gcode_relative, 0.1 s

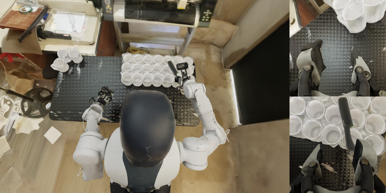R 497 -232 263, 70 19 -69, 25 -97 -1, 56. L 386 259 200, 87 -24 -42, -40 -84 -36, 46. Camera 30 0 1220, 30 0 -95, 4 -100 1

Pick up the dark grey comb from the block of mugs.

T1 G91 G1 X7.0 Y1.0 Z-6.5 A-0.3 B1.0 C0.9 S55.3
T2 G91 G1 X4.2 Y-13.3 Z-0.7 A2.7 B-2.1 C-1.5 S45.6
